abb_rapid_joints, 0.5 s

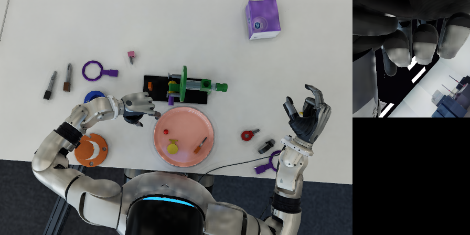R joints 19 -54 -19 -23 17 10 -19, 302 -277 269, 80 56 -21, -57 62 -53, 38, tips -14 -72 126, -14 -123 125, -1 -82 78, 13 -84 74, 29 -88 66. L joints -20 63 -37 -6 17 -33 -29, 211 85 79, -48 -36 -80, 55 -84 4, 40, tips 18 63 135, 17 117 134, 20 80 83, 32 82 74, 44 86 63. Camera 132 -11 899, 12 2 -99, 13 -99 0
T_ROB_R: MoveAbsJ [18.8,-54.1,-19.3,-22.6,16.8,9.8,-19.4], vmax, fine, tool0;
T_ROB_R: g_MoveTo 38.4;
T_ROB_R: Set_thumb [-14.5,-71.7,125.9];
T_ROB_R: Set_index [-14.4,-122.9,124.8];
T_ROB_R: Set_middle [-1.3,-82.3,77.8];
T_ROB_R: Set_ring [13.1,-84.4,73.5];
T_ROB_R: Set_little [28.5,-88.4,66.3];
T_ROB_L: MoveAbsJ [-20.4,63.1,-37.2,-5.5,17.1,-32.6,-28.9], vmax, fine, tool0;
T_ROB_L: g_MoveTo 40.4;
T_ROB_L: Set_thumb [18.5,62.8,135.1];
T_ROB_L: Set_index [17.4,116.6,133.8];
T_ROB_L: Set_middle [19.5,80.1,82.5];
T_ROB_L: Set_ring [32.1,82.4,74.2];
T_ROB_L: Set_little [44.3,85.8,63.2];

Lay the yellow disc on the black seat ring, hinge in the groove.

T_ROB_R: g_MoveTo 40.2;
T_ROB_R: Set_thumb [-14.4,-71.9,125.9];
T_ROB_R: Set_index [-14.3,-122.7,124.8];
T_ROB_R: Set_ring [13.1,-84.4,73.4];
T_ROB_L: MoveAbsJ [-26.7,50.2,-46.8,-5.2,28.5,-39.6,-32.3], vmax, fine, tool0;
T_ROB_L: g_MoveTo 44.4;
T_ROB_L: Set_thumb [18.7,63.5,134.9];
T_ROB_L: Set_index [17.6,115.9,133.6];
